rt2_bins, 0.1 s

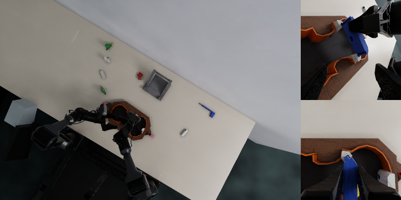R 316 -5 92, 40 -4 -92, -8 -100 0, 21. L 248 99 103, 23 -83 -50, -51 -54 67, 80. Camera 399 -84 1314, 7 5 -100, 50 -86 -1

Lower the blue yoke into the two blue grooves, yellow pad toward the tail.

0 128 128 127 128 128 128 255 128 128 128 128 128 128 50
